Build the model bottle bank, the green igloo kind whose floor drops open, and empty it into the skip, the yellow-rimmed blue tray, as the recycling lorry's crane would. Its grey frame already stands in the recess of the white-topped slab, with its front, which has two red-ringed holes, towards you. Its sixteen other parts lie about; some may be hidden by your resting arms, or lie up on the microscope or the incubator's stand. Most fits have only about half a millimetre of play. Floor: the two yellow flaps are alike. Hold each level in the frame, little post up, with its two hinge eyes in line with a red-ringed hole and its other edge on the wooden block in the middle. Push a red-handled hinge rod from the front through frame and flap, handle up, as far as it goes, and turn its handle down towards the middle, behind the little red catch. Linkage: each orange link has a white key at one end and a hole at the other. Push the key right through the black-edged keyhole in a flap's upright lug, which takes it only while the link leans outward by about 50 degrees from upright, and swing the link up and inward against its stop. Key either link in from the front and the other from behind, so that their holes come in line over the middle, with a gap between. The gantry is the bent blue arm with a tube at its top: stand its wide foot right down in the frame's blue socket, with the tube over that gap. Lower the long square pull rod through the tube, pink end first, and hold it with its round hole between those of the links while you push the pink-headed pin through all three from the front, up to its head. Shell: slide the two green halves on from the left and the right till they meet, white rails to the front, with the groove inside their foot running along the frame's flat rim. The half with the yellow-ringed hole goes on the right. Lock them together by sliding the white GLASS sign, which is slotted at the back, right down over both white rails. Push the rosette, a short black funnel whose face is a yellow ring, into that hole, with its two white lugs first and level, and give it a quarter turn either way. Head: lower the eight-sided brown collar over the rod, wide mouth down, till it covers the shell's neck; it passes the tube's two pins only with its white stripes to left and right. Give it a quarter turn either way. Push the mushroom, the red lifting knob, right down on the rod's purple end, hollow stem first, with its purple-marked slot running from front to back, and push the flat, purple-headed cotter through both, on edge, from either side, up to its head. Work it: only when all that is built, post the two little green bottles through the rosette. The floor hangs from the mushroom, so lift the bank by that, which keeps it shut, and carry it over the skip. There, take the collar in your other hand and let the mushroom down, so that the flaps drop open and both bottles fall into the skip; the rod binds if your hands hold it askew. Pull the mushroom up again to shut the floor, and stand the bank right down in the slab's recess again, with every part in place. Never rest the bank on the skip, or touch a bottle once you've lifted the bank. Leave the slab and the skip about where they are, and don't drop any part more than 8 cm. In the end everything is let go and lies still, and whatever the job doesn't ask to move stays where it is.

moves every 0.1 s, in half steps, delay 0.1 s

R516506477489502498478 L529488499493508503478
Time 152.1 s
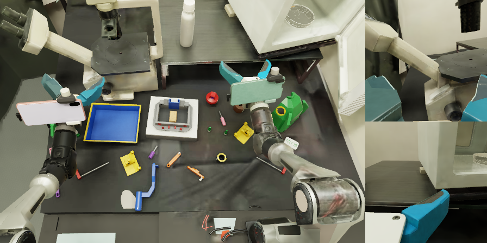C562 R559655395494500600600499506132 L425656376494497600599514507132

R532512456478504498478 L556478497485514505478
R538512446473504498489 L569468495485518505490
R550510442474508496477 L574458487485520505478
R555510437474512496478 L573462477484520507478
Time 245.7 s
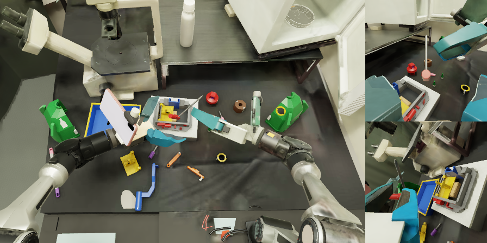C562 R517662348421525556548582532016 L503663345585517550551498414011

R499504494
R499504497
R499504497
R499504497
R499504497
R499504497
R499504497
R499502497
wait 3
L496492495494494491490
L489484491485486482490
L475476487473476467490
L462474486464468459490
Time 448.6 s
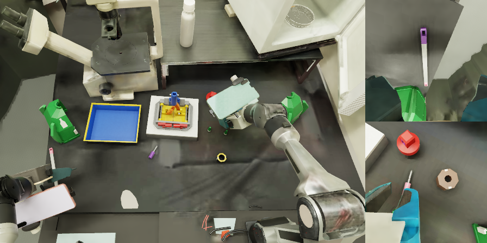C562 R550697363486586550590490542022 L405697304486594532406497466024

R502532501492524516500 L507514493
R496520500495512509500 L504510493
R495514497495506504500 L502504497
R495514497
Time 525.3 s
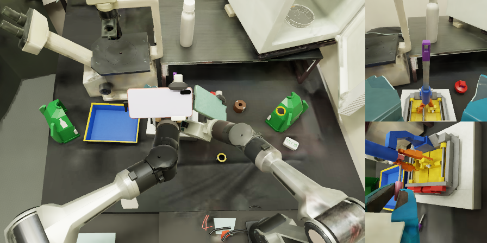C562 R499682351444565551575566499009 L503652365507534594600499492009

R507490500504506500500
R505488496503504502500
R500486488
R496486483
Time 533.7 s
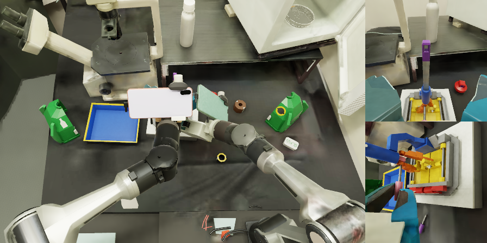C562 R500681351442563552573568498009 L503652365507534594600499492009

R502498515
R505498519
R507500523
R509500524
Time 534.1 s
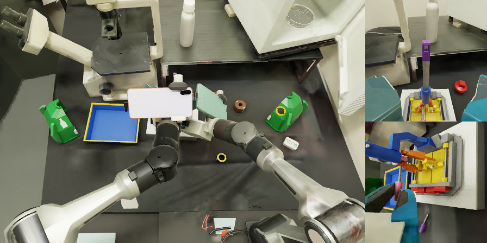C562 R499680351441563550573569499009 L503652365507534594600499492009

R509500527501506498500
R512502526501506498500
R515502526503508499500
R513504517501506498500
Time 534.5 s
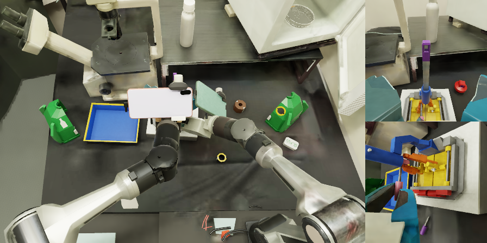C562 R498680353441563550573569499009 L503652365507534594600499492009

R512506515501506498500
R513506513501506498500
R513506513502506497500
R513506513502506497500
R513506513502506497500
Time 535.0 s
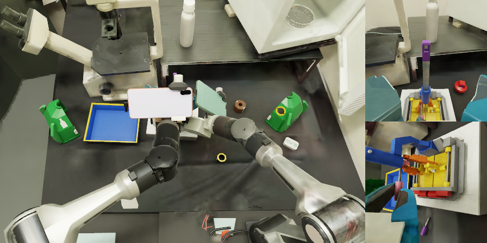C562 R498680353441563550572569499009 L503652365507534594600499492009

R513506513502506497500
R513506513501506498500
R512506515501506498500
R513506513504506498500
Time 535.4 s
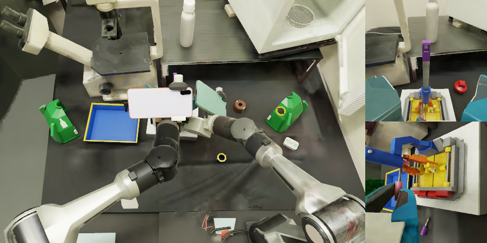C562 R498680353441563550572569499009 L503652365507534594600499492009

R513506513501506498500
R513506506501506498500
R512508496501506498500
R512508488502506497500
R512508484
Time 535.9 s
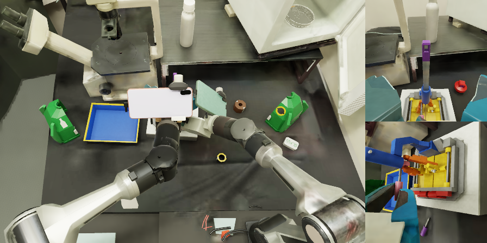C562 R498680353441563551572569499009 L503652365507534594600499492009

R511506486
R508504486
R505498484
R502494482
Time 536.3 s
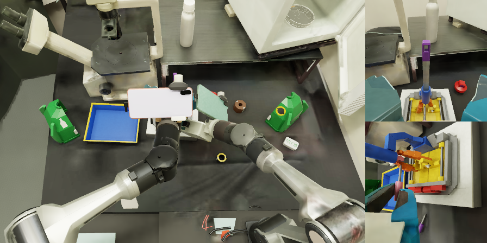C562 R500682351443564551573568496009 L503652365507534594600499492009

R501494487
R501494494
R503494499
R503494499
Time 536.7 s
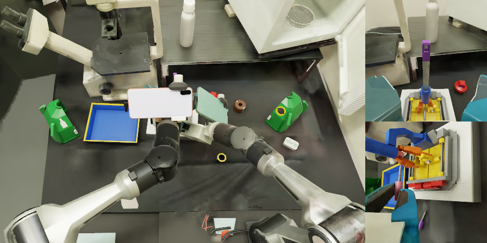C562 R500682349443564551573568496009 L503652365507534594600499492009

R503494499
R503494499
R503494499
R503494499
R503494499
R503494499
R503494499
R503494499
R503494499
R503494499
R503494499
R501494498
R501496498
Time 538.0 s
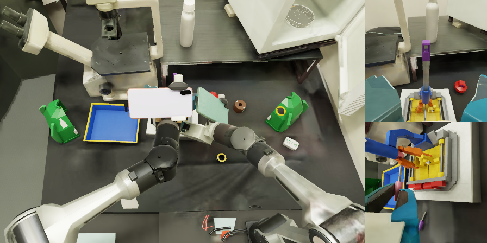C562 R500681349443564552573568496009 L503652365507534594600499492009

R501496498
hold
hold
R500496500501498503500
R499496502
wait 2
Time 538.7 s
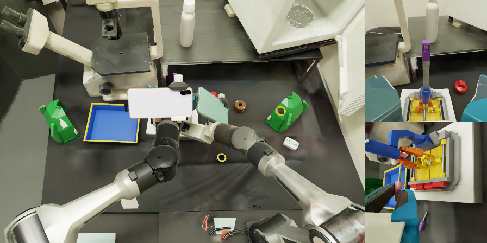C562 R500681349443563552573569497009 L503652365507534594600499492009

hold
hold
hold
hold
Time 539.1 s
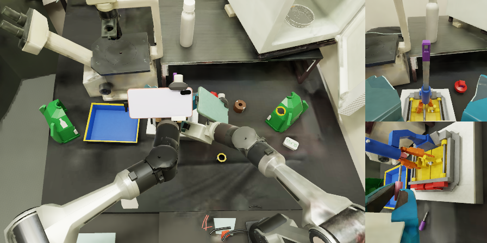C562 R500680349442563552572569498009 L503652365507534594600499492009

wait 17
R501500503
R501500506
R499500509
R498496511
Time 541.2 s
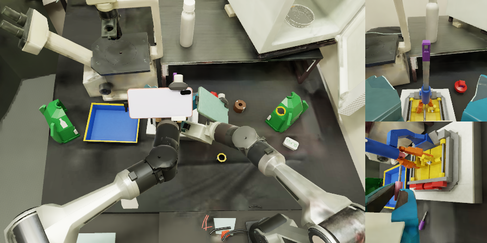C562 R500681349442563551573569497009 L503652365507534594600499492009

R499494513
R498488515
R498488515
R498488515
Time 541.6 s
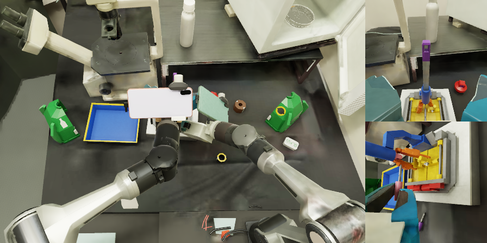C562 R500682351442564551573568496009 L503652365507534594600499492009

R497488517
R497488517
R495488516
R496488514
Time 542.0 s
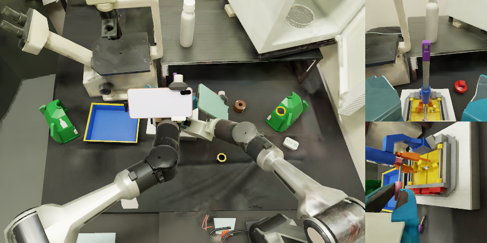C562 R501682352442564551573568496009 L503652365507534594600499492009

R496488514
R498488515
R497486517
R498486515
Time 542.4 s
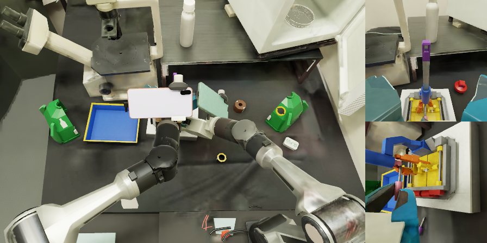C562 R500682354442564551573568496009 L503652365507534594600499492009

R497486512
R498486511
R498484508
R498484508
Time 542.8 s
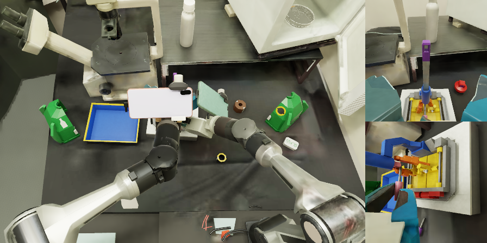C562 R500683354442564550573568496009 L503652365507534594600499492009

R498486508
R498486508
R498484508
R498486508
R498486508
R498486508
R498486508
R498484508
R497486501
R498486492
R498486485
R498488480
R501488484
R502490485
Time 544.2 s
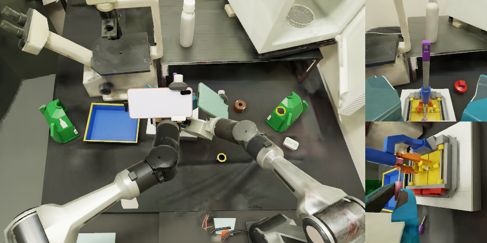C562 R500682352442564551573569497009 L503652365507534594600499492009

R502496482
R503498480
R502498485
R502498492
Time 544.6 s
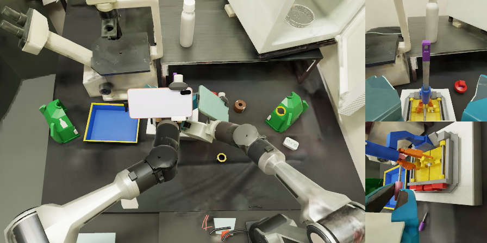C562 R500681350442563551572569497009 L503652365507534594600499492009

R502498497
R504498498
R504498498
R502498497
R502498497
R502498497
R502498497
R502496497
R502496497
R501496498
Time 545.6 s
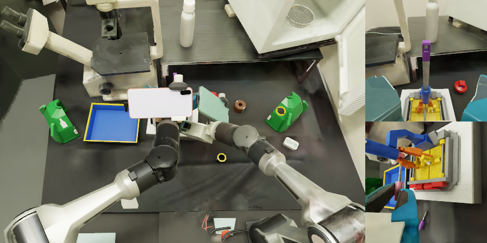C562 R500681350442563551572569497009 L503652365507534594600499492009

hold
R501496498
R501496498
R501498498
R501496498
R501496498
R501496498
R501496498
R501496498
R501496498
R501496498
R501496498
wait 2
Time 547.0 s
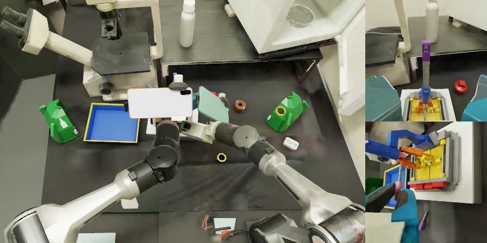C562 R500681350442563551572569497009 L503652365507534594600499492009

hold
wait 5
R499500502500500504500
R498500503500500507500
R497500501501498506500
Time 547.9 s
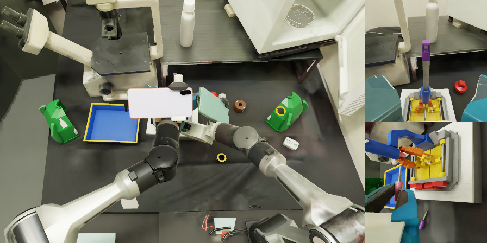C562 R500681349442563552572569497009 L503652365507534594600499492009

hold
hold
hold
hold
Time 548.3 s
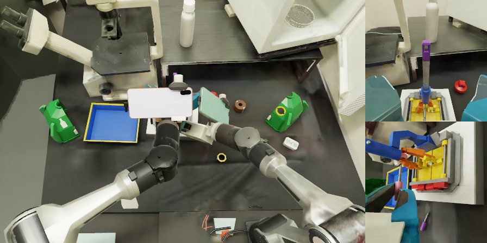C562 R500680350441561552571571498009 L503652365507534594600499492009

hold
hold
R498504499
R498504499
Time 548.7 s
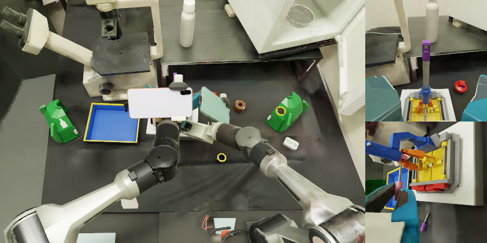C562 R500680350440561553570571498009 L503652365507534594600499492009

hold
hold
hold
hold
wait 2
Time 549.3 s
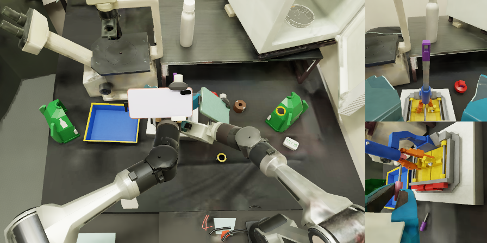C562 R500680350440561552571571498009 L503652365507534594600499492009

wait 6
R499500502
R500500504
R499498509
R500496512
R501494514
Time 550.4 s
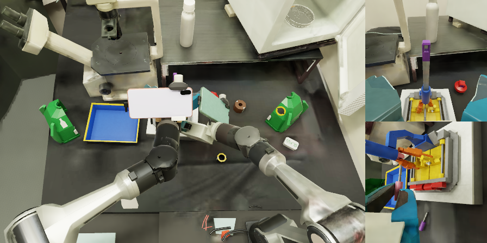C562 R500681350440562551571571497009 L503652365507534594600499492009

R501494514
R501494514
R501494514
R501492514
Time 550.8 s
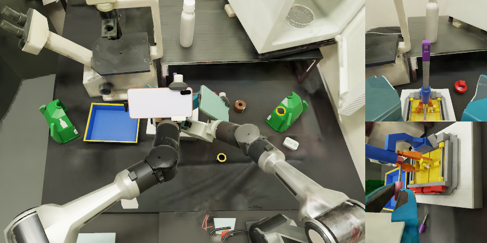C562 R500681352440562551571571497009 L503652365507534594600499492009

R501492514
R501492514
R501494514
R501492517
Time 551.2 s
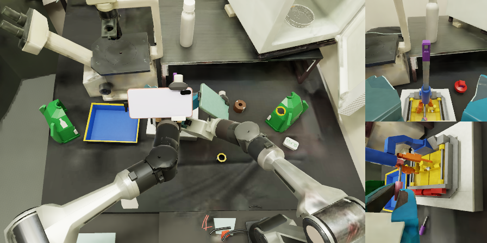C562 R500682353440562551570571497009 L503652365507534594600499492009

R502492520
R505490522
R505490519
R506490518
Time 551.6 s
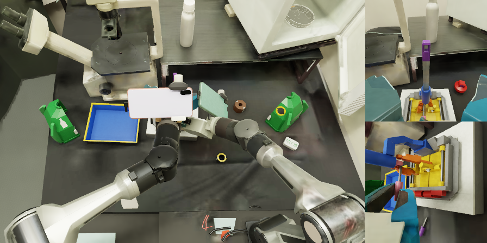C562 R500682354440562550571571497009 L503652365507534594600499492009

R505490515
R506490513
R506490513
R506490513
R506490513
R506490513
R506490513
R504490512
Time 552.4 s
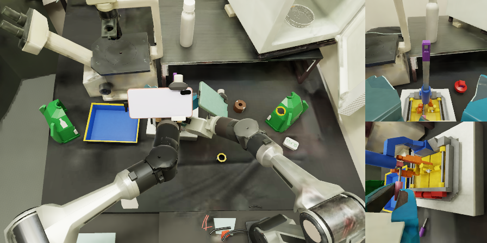C562 R500682354439562550571571498009 L503652365507534594600499492009

R504492509
R505494508
R505496508
R505494508
R506494509
R505496508
R505496508
R505496508
R505496508
R505496508
R505496508
R505496508
R505496508
R504498509
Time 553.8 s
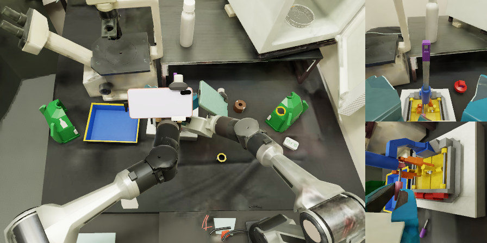C562 R499681355439561550570571498009 L503652365508534594600499492009

R505500508
R504502505
R503504502
R502506501
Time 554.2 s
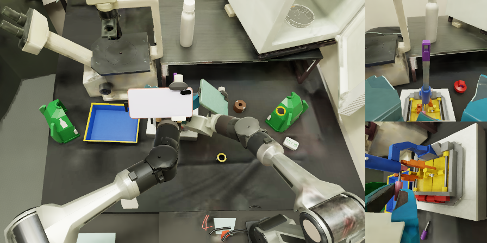C562 R500680356439561551570571498009 L503652365508534594600499492009

R503506499
R503506499
R502506501
R502506501
R503506499
R503506499
R503506499
R503506499
R503506499
R502508492
R502508482
R501508475
R502510471
R499510471
R501510472
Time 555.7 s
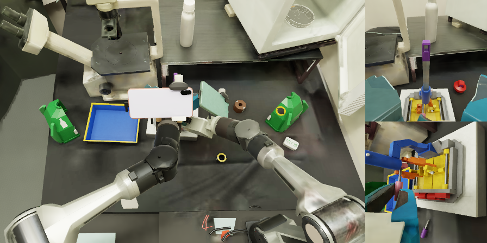C562 R500680354440560552570571498009 L503652365508534594600499492009

R501508472
R497506470497502501500
R497506475
R493506477
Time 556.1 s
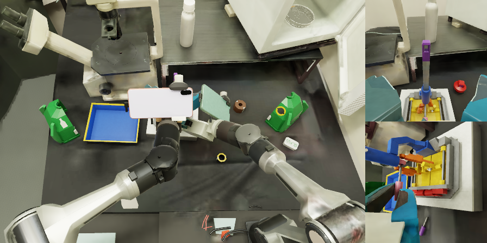C562 R501680352441561553571571497009 L503652365508534594600499492009

R492506479
R493504481
R493504481
R493504481
R491504480
R491504480
R493504481
R493504481
R493504481
R491504480
R491504480
R493504481
R493504481
R493504481
R491504480
R491504480
R493504481
R493504481
R493504481
R491504480
R491504480
R493504481
R493504481
R493504481
R491504480
R491504480
R491504480
R493504481
R493504481
R493504481
R491504480
R491504480
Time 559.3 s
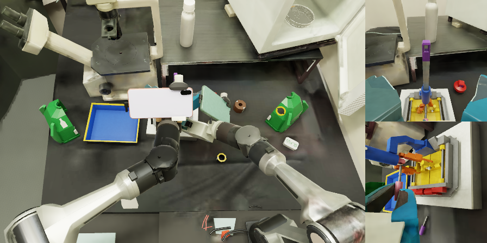C562 R501681352441561554570571497009 L503652365508534594600499492009

R493504484
R494504487
R496504488
R496502488
R496502488
R494502487
R494504487
R494504487
R494504487
R496504488
R496504488
R496504488
R494504487
R494504487
R495502490
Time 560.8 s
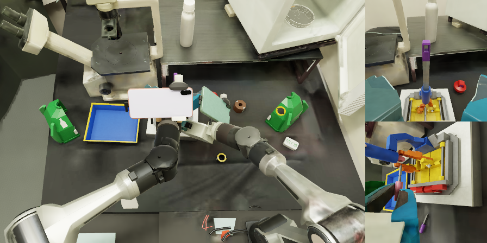C562 R501681351441561553570571496009 L503652365508534594600499492009

R494500491
R495500492
R495500492
R495500492
R495500492
R495500492
R495500492
R495500492
R495500492
R495500492
R495500492
R495500492
R495500492
R495500492
R495500492
R495500492
R495500492
R497502493
R499502494
R499502494
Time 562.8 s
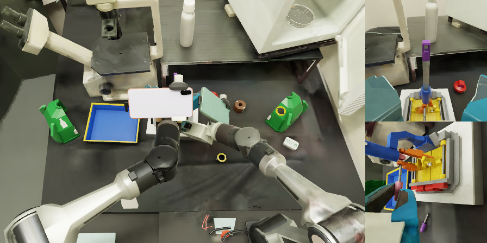C562 R500681350441561553570571496009 L503652365508534594600499492009

R499502494
R499502494
R499504494
R499504494
R499504494
R498502496
R498502496
R498502496
R498502496
R498502496
R498502496
R498502496
R498502496
R499502497
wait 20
R499502497501498503500
R498502496500498507500
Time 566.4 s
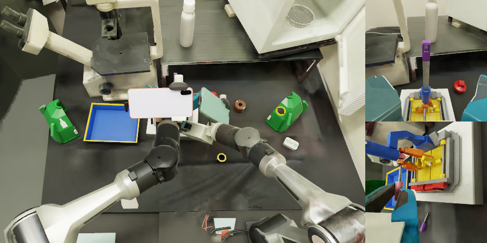C562 R500681350441561553570571497009 L503652365508534594600499492009

R498500496501498506500
hold
hold
hold
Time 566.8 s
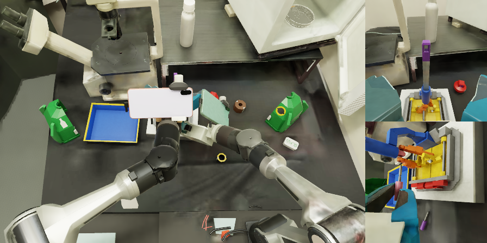C562 R500681349439560552569573498009 L503652365508534594600499492009

hold
hold
hold
R499500502
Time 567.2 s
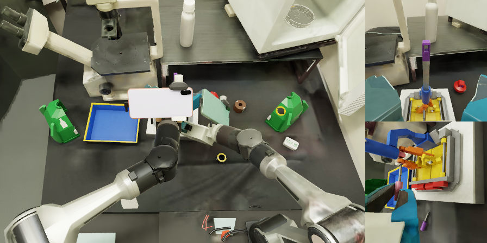C562 R500681349439559552569573498009 L503652365508534594600499492009

R500500504
R500500507
R500500512
R499500513
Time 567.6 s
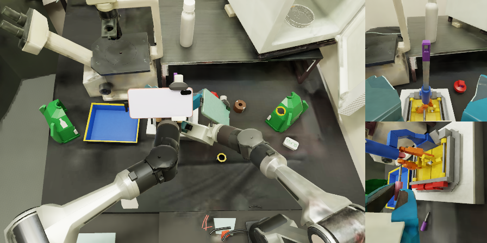C562 R500681350439559552568573498009 L503652365508534594600499492009

R498500515
R498498515
R498498515
R498496515
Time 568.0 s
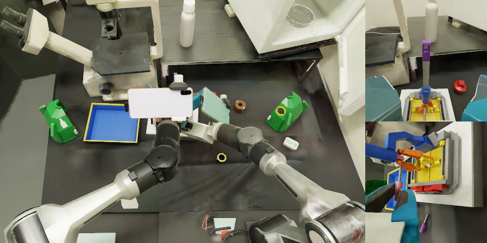C562 R500682351439559552568573497009 L503652365508534594600499492009

R498498518
R501496522
R503496523
R505494526
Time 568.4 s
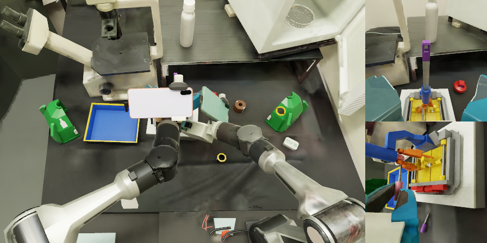C562 R499682351437559551568573498009 L503652365508534594600499492009

R508496529
R509494531504504498500
R510494530504506498500
R509496524504506498500
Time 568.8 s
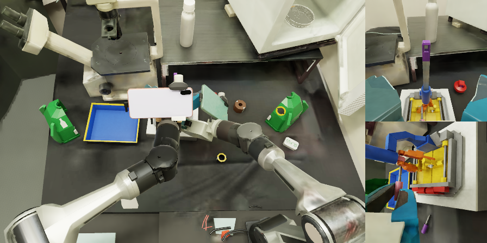C562 R499681353437559550567574498009 L503652365508534594600499492009

R507502516
R508502514
R506502513
R506502513
R507502516
R505502515
R506502513
R506502513
R506502513
R506502513
R506502513
R507502516
R507500516
R506500513
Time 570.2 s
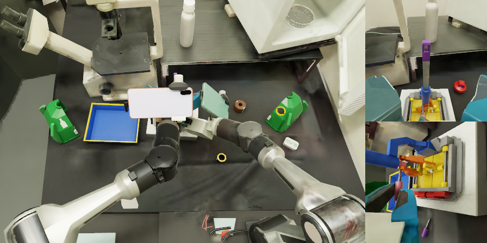C562 R500681354438559551568574498009 L503652365508534594600499492009

R506502509
R506502509
R506502509
R506502506
R507502507
R506502506
R506502506
R506502506
R506502506
R506502506
R506502506
R506502506
R507502511 L501500498
R507502516 L502500497
R506502518
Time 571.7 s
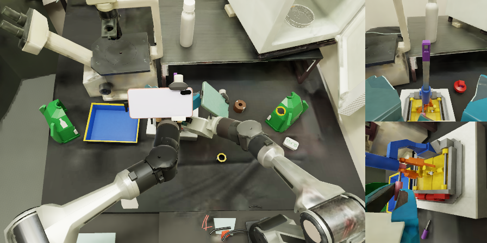C562 R500681355438559552568574498009 L503652365508534594600499492009

R506502520
R507502519
R507502519
R508502514
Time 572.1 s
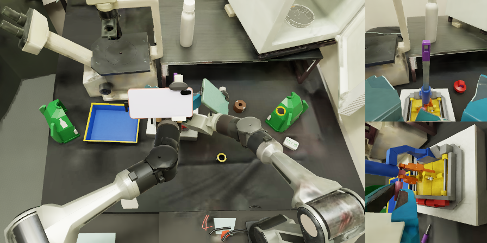C562 R500681358438559552568574497009 L503652365508534594600499492009

R508502510
R507502507
R506502506
R506502506
